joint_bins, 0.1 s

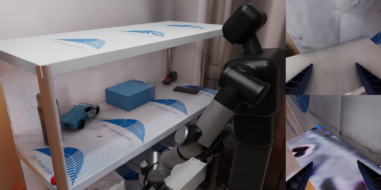R joints -16 -14 52 -31 -26 -29 28, 312 -106 59, 70 38 -61, -68 9 -73, 92. L joints -29 26 -37 -34 94 35 42, 351 202 61, 26 -39 -88, 94 -10 32, 92. Camera -204 1081 1027, 55 -75 -38, -81 -59 0

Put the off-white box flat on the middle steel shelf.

128 125 130 129 129 125 132 218 127 128 131 133 130 130 133 218
